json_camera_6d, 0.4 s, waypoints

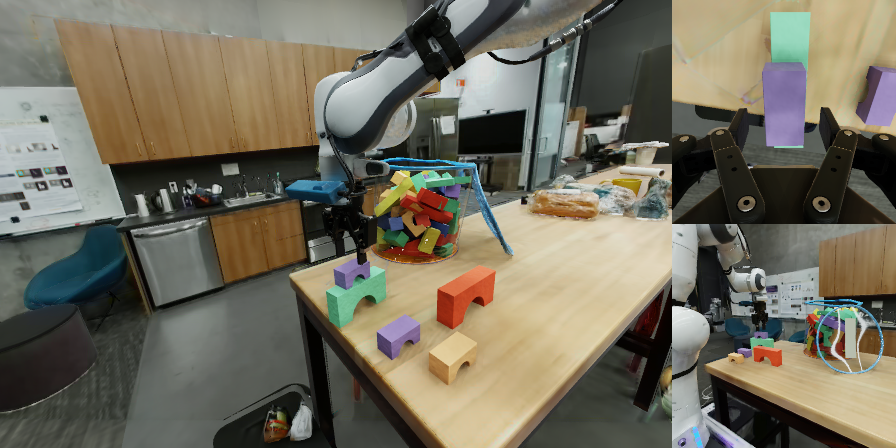R 32 70 560, 10 96 28, 64 15 -75, 64. Camera 364, -9 -95 -29
{"arm": {"position": [0.032, 0.070, 0.560], "rotation": [0.758, -0.254, 0.601, 0.645, 0.151, -0.749], "gripper": 0.064}}

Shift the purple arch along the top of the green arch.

{"arm": {"position": [0.034, 0.106, 0.573], "rotation": [0.757, -0.251, 0.604, 0.647, 0.160, -0.745], "gripper": 0.060}}
